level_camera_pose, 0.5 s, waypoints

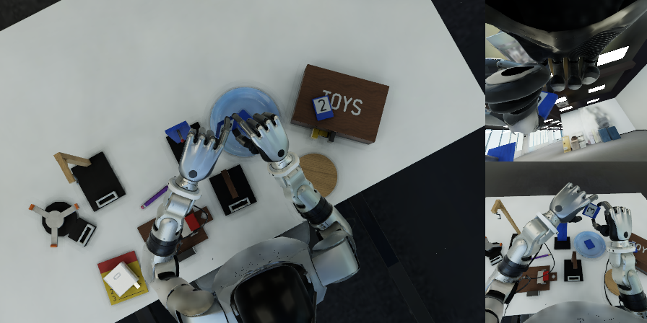R -10 1096 152, -83 24 50, -2 89 -46, 40, tips -8 -64 138, -8 -118 135, 5 -76 88, 19 -80 86, 30 -85 75. L -50 1075 135, 29 59 75, 38 -79 48, 60, tips -8 60 138, -9 136 134, 7 79 84, 22 81 85, 36 82 77. Camera 1339, 0 100 7, 100 0 0
R497774288417524550498589454040t500500500i500500500m500500500r500500500l500500500 L487769284529559575538421548060t500500500i500500500m500500500r500500500l500500500

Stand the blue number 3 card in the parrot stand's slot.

R497774288417524550498589454000 L488770285530559575538420547052t501503500i501497501
